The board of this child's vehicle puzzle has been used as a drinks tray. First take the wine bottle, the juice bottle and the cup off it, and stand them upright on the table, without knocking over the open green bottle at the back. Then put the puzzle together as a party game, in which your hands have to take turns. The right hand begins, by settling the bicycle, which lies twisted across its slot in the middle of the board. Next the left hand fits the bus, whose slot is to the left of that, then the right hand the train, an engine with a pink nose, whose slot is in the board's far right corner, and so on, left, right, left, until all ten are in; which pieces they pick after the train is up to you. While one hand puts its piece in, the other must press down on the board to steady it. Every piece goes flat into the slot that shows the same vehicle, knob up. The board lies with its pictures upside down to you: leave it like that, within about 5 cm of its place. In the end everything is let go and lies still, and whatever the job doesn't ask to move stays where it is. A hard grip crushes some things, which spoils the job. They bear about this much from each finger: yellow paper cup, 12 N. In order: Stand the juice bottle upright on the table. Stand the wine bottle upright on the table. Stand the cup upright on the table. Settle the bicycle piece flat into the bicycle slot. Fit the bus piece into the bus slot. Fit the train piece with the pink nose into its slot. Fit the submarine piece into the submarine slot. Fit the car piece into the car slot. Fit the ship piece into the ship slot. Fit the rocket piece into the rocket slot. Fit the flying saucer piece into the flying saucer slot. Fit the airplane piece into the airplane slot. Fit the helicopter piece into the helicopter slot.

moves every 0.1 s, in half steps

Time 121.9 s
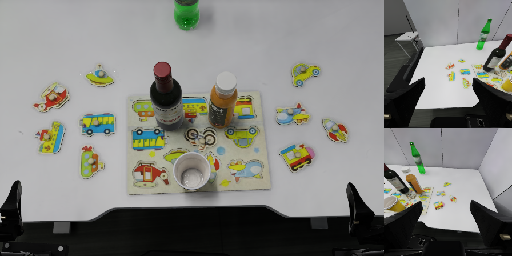C572 R569655280490549586599503510100 L418650281497552585600508498100

R491486514496494500478 L510486515497508499472
R484474529491488500478 L521474530493514499472
R462452564486478499490 L550454564486528499484
R441436593482470496500 L574438592482540496500
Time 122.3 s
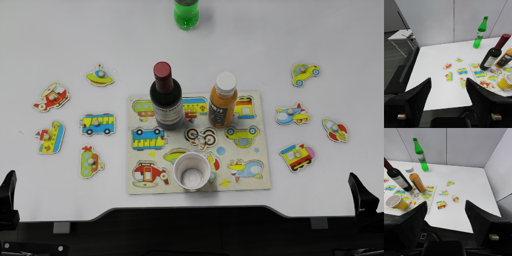C572 R565652286484557581598503517079 L421646287504558581599508489073

R418442613481464494500 L603442610482546496500
R399456620481462494500 L619452615482546496500
R386480616483466493500 L630474610483540498500
R382498614486470491500 L636490604484538500500
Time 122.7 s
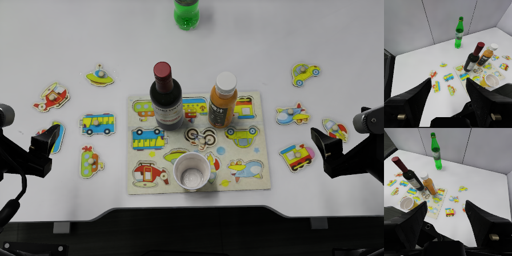C572 R548646304469568567593505537079 L440640304525568569593503463072

R375518602488470491500 L642508591485536501500
R370530591488470491500 L649520583485534501500
R370540575491472491500 L651530564487532500500
R375546563493474490500 L646538551488530499500
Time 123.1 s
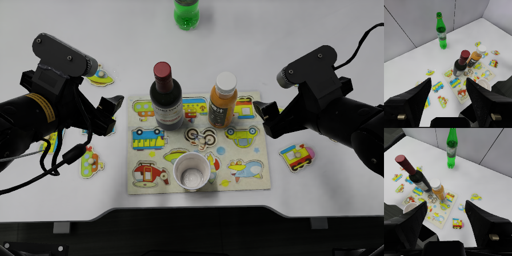C572 R528653318464576554586504552079 L463646317534576555584502446072

R401540544496482493500 L617536532491524500500
R427530533499486494500 L591526521495516498500
R459514520501492497500 L554512512496510497500
R480502513 L531502506
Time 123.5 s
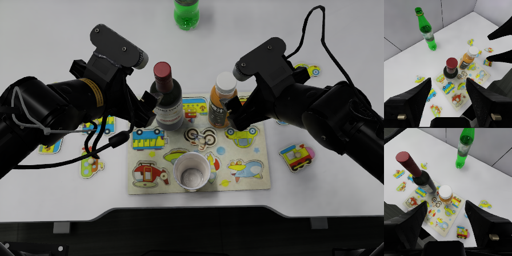C572 R517659322463579549582503557079 L476651321538579549579500439072

R491496509 L515496503
R493494508 L510494501
R493494508 L510496501
R493494508 L510496501
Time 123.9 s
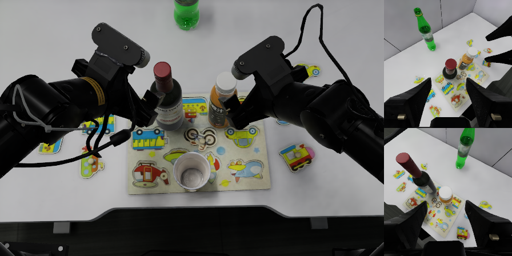C572 R517659323463579549582503558079 L476650321539578549579499438072

R496496505 L507498501
R496498502 L507498501
hold
hold
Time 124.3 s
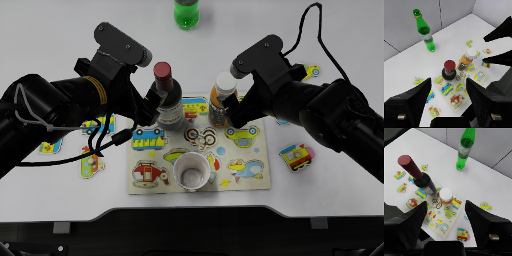C572 R516658323462578549581503558079 L477650321540578549578499438072

hold
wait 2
R494512510 L508514511
R486524521 L520528524
R477544533 L533552537502500499500
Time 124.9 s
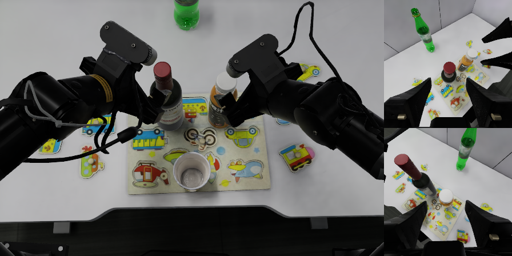C572 R514661325462578549581502558079 L480653323540578548578499438072

R472558540 L541566546
R476550536 L534562538
R483540527 L523552526
R493520513 L508532511
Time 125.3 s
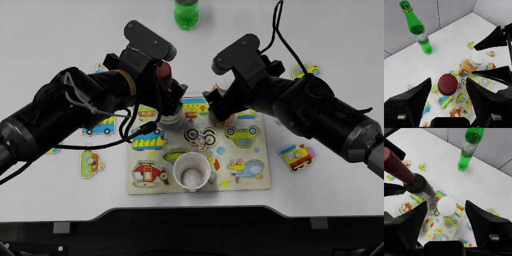C572 R510669330462579549581502559079 L485661329541577549578498438072

R498508505 L500516504
R502502504 L495510498
R503502501 L494508497
R503502501 L494508497
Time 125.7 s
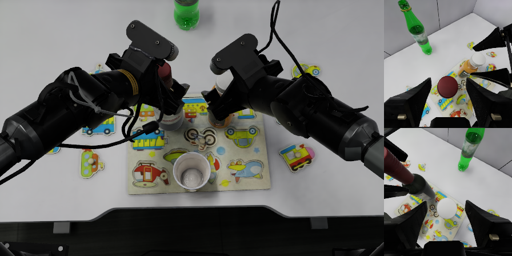C572 R510669330462578549580502559079 L486662330541577549578498438072

L494510497
L495508498
L497504499
hold
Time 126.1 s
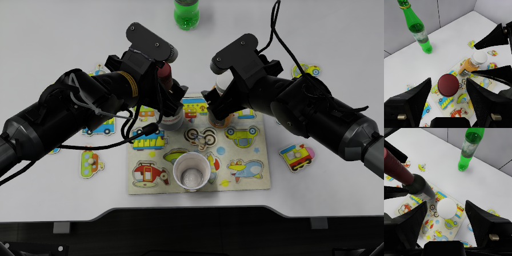C572 R510669331462578549581502559079 L485663329540577549578499438072

hold
hold
R502502499501500502460 L500500500501500502460
R502502499502500499460 L500500500501500502460
R502502499500500500460 L500500500500500500460
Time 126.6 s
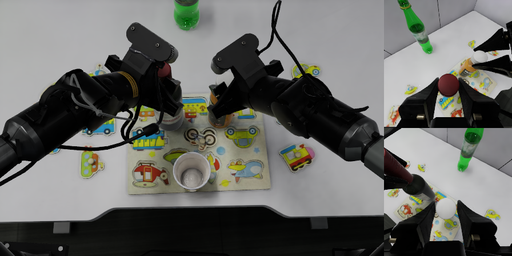C572 R510670331462578550581502559044 L485663330540577549578500438039

R502500499500500500460 L500500500500500500461
R501500497500500500463 L500500500500500500473
R501500497500500500463 L500500500500500500473
R499500498500500500463 L500500500500500500473
R496478497 L500476500501500497490
R494458497 L499452503
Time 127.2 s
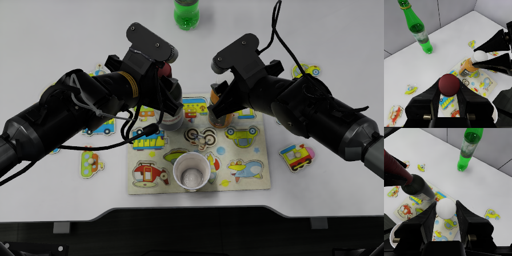C572 R510670331463579549581502558038 L485663329539578549578500438027

R496434497 L499430503
R496412502 L501408502
R495416521508500507490 L494412522509496491490
R495432537509502509490 L485418544515492485490
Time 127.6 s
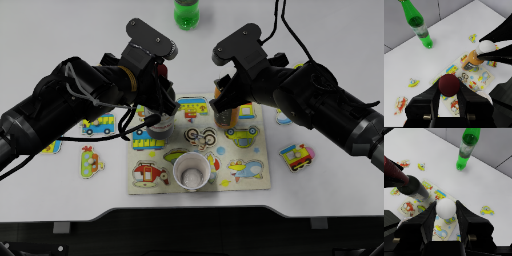C572 R511664330465581547581501558038 L483661327534584543578500438027

R504452566509508509490 L457426571518482483490
R516462589508514507490 L429430591519474485490
R529466612508518507490 L409432606521470489490
R535466624508518507490 L400432613519468490490
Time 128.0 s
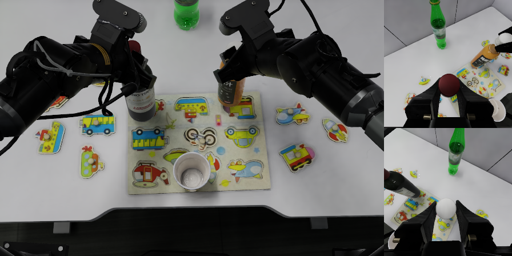C572 R515662344468580550586502551038 L470659339529583548586499450027

R536462630510520506490 L396434615519466490490
R535460631510520506490 L394434614520466491490
R535460631510520506490 L393434613520466491490
R536460630510520506490 L391432614521466493490
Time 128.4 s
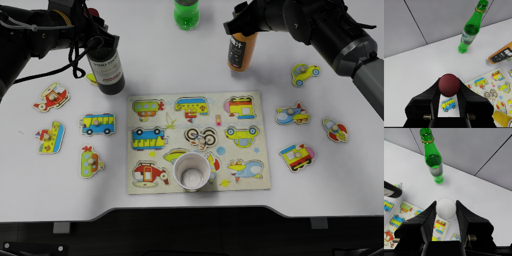C572 R521661362473580554591502542038 L454659353520582553594499465027

R536458630509520504490 L389430614521466493490
R536454630509520504490 L386430614522466495490
R537466623511520503490 L386426614522466495490
R542478616511520503490 L385424612522466495490
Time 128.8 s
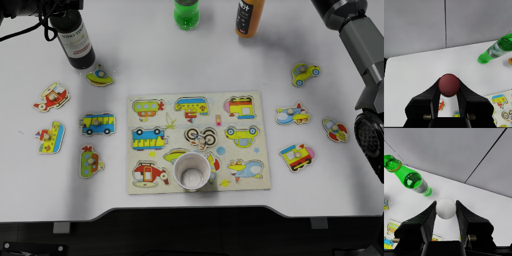C572 R527661383479580556595502532038 L435659370510582556599500483027

R532504580511516503490 L384426610521466498490
R521524548509510504490 L381428608522464499490
R508520523511504503490 L404458584522472499490
R498506517513502502490 L429486561522480499490
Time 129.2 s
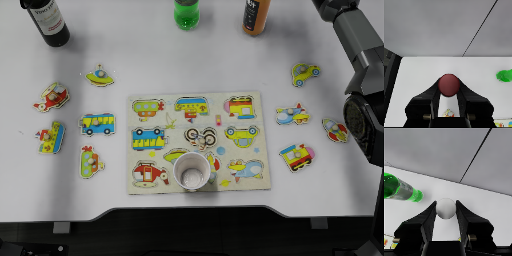C572 R532671392483581557597502525038 L416662386499582557600499503027

R495486516514500504490 L461492537521490500490
R495484512510500501490 L480486527522494499490
R496490509507500501490 L493480520519498501490
R496496509 L494484515513498500490
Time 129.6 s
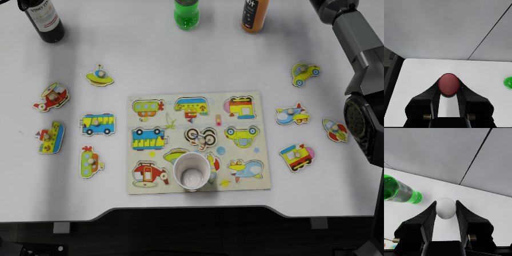C572 R532671393483579559597502524038 L413664389497578562600499505028

R496494509 L494488510507498501490
R495494507 L493494508
R496494505 L493494508
R496494505 L495492507
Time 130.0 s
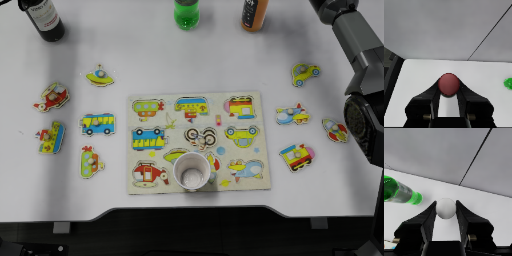C572 R532671393483578560597502524038 L413664389497578563600499505028

R496494505 L495492507
R496494505 L494492506
R496494505 L494492506
R497494504 L494492506
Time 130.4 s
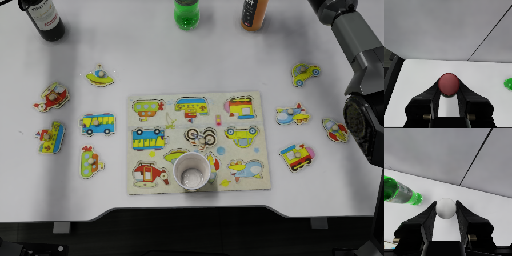C572 R532671393483578560597502524038 L413664389497578563600499506027

R497494504 L496492505
R499494503 L497494504
R499496503 L497494504
R499494503 L497494504
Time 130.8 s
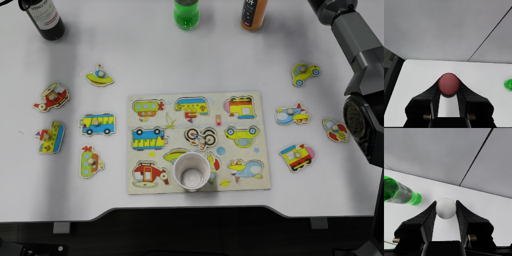C572 R532671393483578560597502525038 L413664390497577564600499506027

R498496501 L499494503
R498496501 L501494502
R498496501 L499494503
R500496500 L499494503
R500496500 L501494502
R498496501 L501496502
R500496500 L498496501
L498496501
L501496502
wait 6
R500498500500500500540 L500498500500500500540
R500500500500500500540 L503500501500500500540
R501502497500500500540 L504502498500500500538
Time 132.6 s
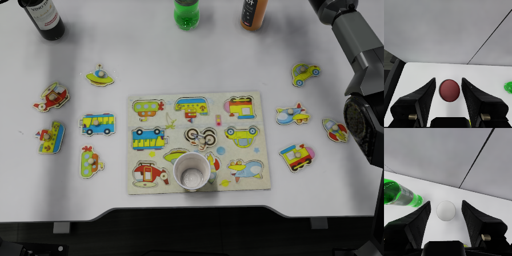C572 R532669394483576562597502525064 L413662391497575566600499506053

R502514495495500498533 L502514492495500498518
R505500479495500498518 L502498470492500498500
R506482465495500498507 L501478452490500499500
R513454443495500498500 L502450424490500499500
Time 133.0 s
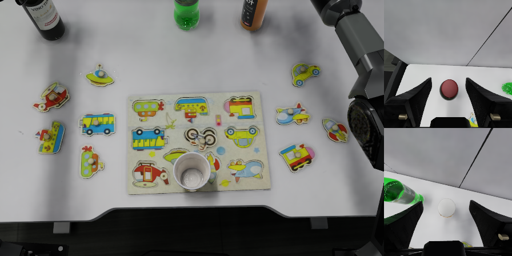C572 R532666392482576563597502525097 L413656390496573568600499506071

R518434431495500498500 L504436402488500499500
R497458431494494497500 L516472407484502500500
R473490437492490498500 L525514420481504499500
R434524420488480495500 L546558414474510498500
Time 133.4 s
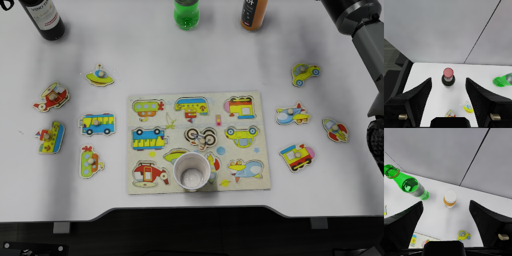C572 R530657382480576562596502528097 L415646378497573568600499505071

R408540402485474494500 L565582397470514498500
R395540382485470494500 L576588379470518500500
R396536374488468495500 L576586371472520499500
R409536365491468496500 L567584364473520501500
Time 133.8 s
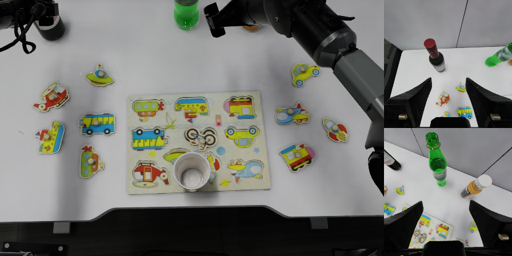C572 R513662362473581552590502544097 L426657361503580559600499496071

R418536360491468496500 L559586361474520503500
R430540354492466493500 L553588358474520503500
R440542351492466493500 L545590355474520503500
R453546346491466491500 L535590354475518504500
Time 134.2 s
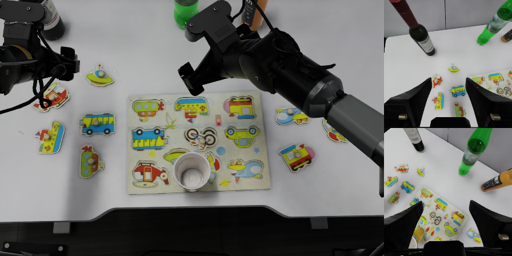C572 R501668338465584542579502561097 L435667340508585551599499485071

R464546345491466491500 L527592352475520504500
R479550343491466491500 L519588358476518506500
R490552342493466490500 L512584366478516505500
R504552348493466490500 L506570392480512504500
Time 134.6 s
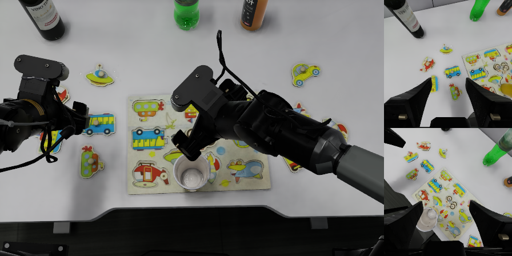C572 R496673315462586533567502574097 L438677322511589545597500476071

R512552355493468490500 L502558415484510504500
R518544390495474491500 L499540444486506503500
R519536417496480493500 L497530461488504502500
R513522457498490496500 L495524471488502504500
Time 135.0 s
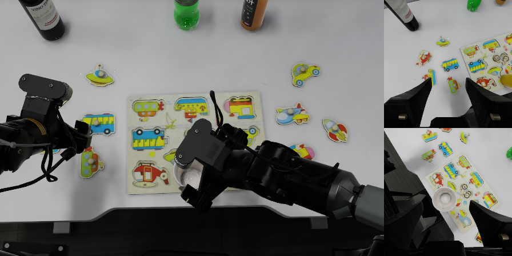C572 R498680293460589524554502584097 L439681315512590542596500473071

R510514481 L496524472488500504500
R506510494 L496524472488500502500
R505510497 L496524472488500502500
R507510496 L497520477490502503500
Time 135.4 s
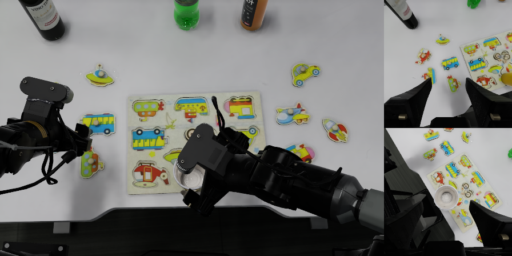C572 R498680292460588523553502585097 L438682313511591540596500473071

R507510496 L497514481492500502500
R505508497 L499508489
R504506498 L499504494
R502504499
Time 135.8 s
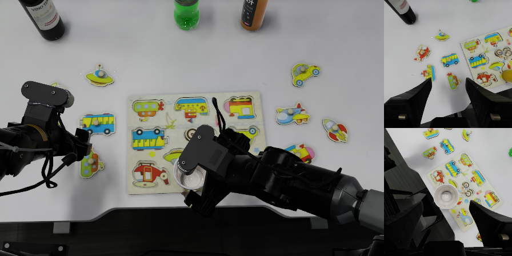C572 R499681292460589523553502585097 L438683311511592538596500472071

R502504499
hold
hold
R493516504499500498489
R485532510499500498489
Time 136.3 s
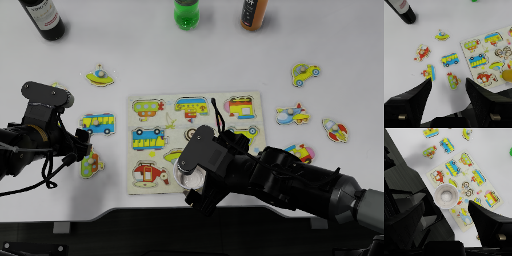C572 R499682292461589523553502585089 L438684311511592538596500472071

R475554516500500500495
R467566523
R472558520
R479544516
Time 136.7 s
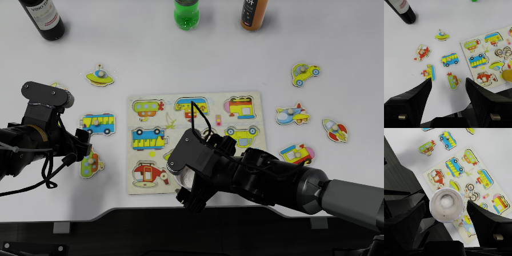C572 R494692294461589522553502585087 L438684311511592538596500472071

R489522508
R494510506
R498502505
R498502505
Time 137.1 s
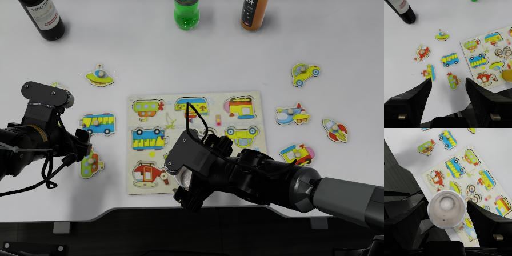C572 R493694295461589523553502585087 L438684311511592538596500472071

R499502503
hold
hold
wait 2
R501500502500502500495
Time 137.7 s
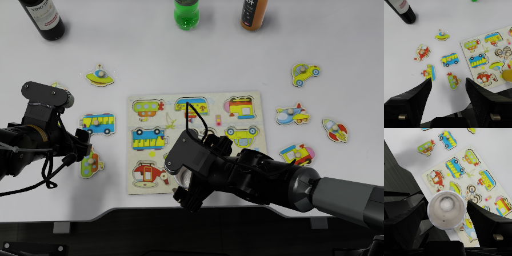C572 R493694295461589523553502585085 L438684311511592538596500472071

R501500502500500500495
R501500502500500500495
R500500500500500500495
R500500500500500500495
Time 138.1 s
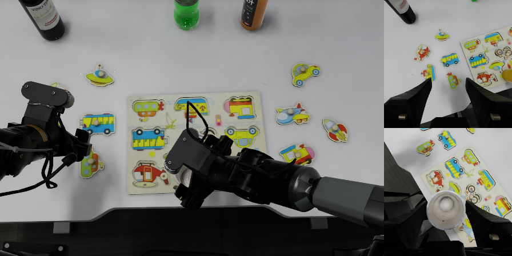C572 R493694295461589523553502585079 L438684311511592538596500472071

R499500498500500500495
R500500500500500500495
R500500500500500500495
hold
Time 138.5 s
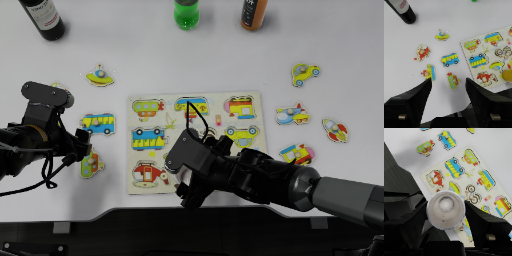C572 R493694295461589523553502585072 L438684311511592538596500472071

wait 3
R498482496
R499464494500498500500
R499440494
R498422496
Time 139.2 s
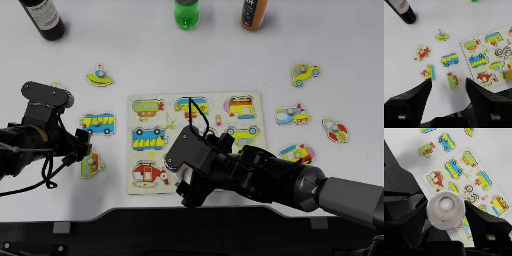C572 R494689296461589523553501585072 L438684311511592538596500472071

R515440510501504502500
R532466521498512501500
R569486544498524501500
R601492561499534498500
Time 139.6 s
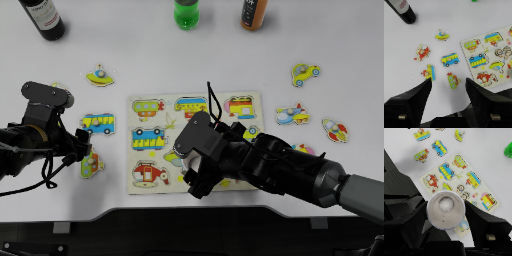C572 R498684299462589526558501582072 L438684311511592538596500472071

R626496568499542498500
R634496571500544500500
R637496572500546500500
R635494573500546500500
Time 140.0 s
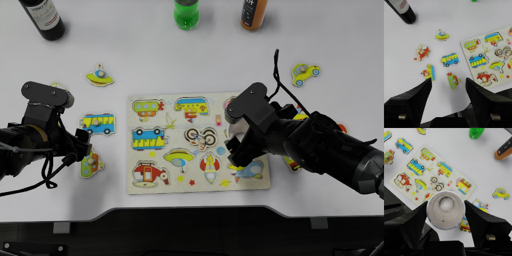C572 R522684313472589536579500562072 L438684311511592538596500472071

R633492574501546502500
R632492572499546503500
R634494571499546503500
R632492572501544502500
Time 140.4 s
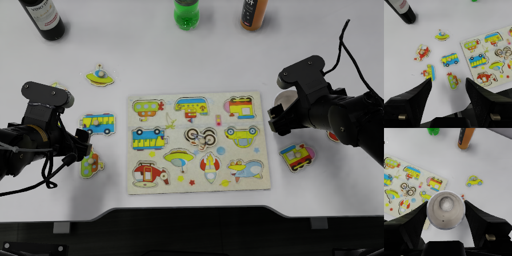C572 R545683325482589542593501538072 L438684311511592538596500472071

R631490575501544502500
R629490576501544502500
R629492576501546502500
R631494575501546502500
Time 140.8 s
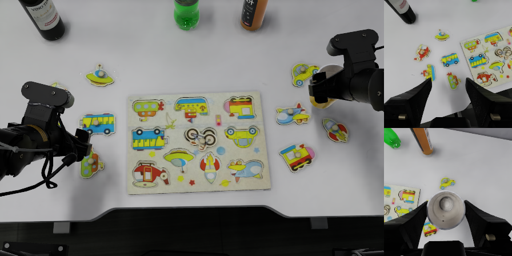C572 R564683337492588546599501516072 L438684311511592538596500472071

R633492574499546503500
R634492575499546503500
R636492574500546500500
R637494572500546500500
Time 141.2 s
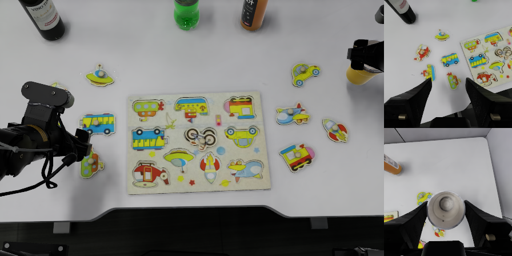C572 R589682351505588547599502486072 L438684311511592538596500472071

R608524553500536500500
R581554536500528500500
R542564518498514501500
R520556512502506499500
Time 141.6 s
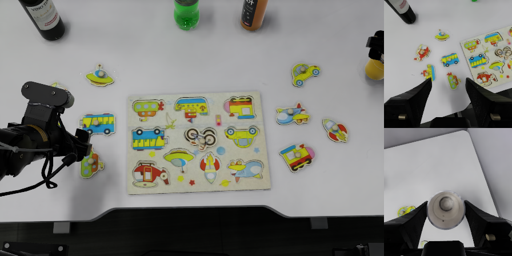C572 R601691357511589544596502472072 L438684311511592538596500472071

R507532505502502499500
R503520501
R502512499498500501500
R502510499
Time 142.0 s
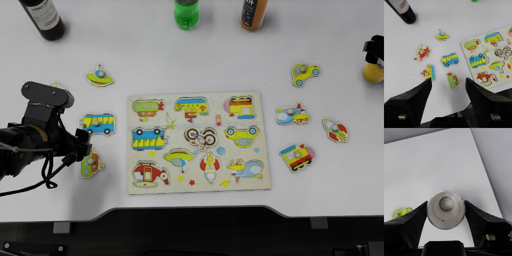C572 R601695357512589544596502471072 L438684311511592538596500472071

R502506499
hold
hold
hold
R500500500500500500525 L503500501499500498463
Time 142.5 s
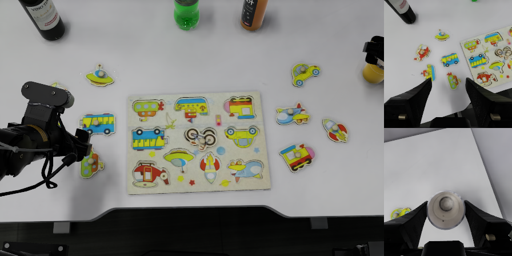C572 R602696357512589544596501472078 L438684311511592538596500472064

R500500500500500500525 L505502502497500499463
R498500501500500500514 L510504501495498498477
L514508504493498499495
R495480491 L519510506490496499500
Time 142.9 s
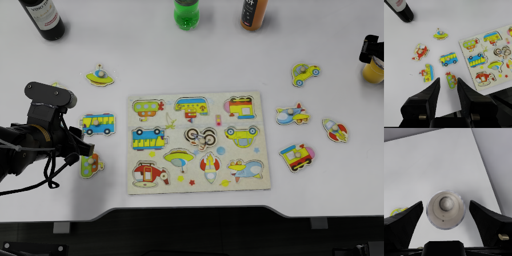C572 R602696357512589544596501472097 L439684311511593536596499472035

R490458482 L520512507487496498500
R486428466 L524516507486494499500
R482408455 L529518507484494500500
R465424469501502506500 L534522504481492499500
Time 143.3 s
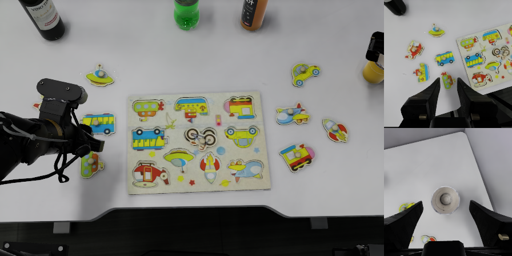C572 R601685352512589545596501471097 L444687312511595529597496475035

R448448487501504511500 L537524505480492502500
R409458504503506519500 L538528502479492502500
R379452511507510526500 L539530501479492502500
R358438511510514531500 L537532501480492504500
